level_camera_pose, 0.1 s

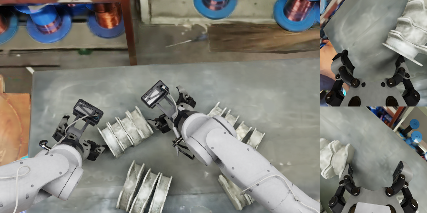R 12 1055 375, -44 68 58, 72 -12 68, 121. L -203 1046 288, 7 81 58, 87 24 -44, 121. Camera 1081, 0 94 33, 100 0 0
R503764344456568558572488568121 L449761322507581558587524456121

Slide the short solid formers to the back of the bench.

R501764342456569558572488568121 L451762323507581558586524456121
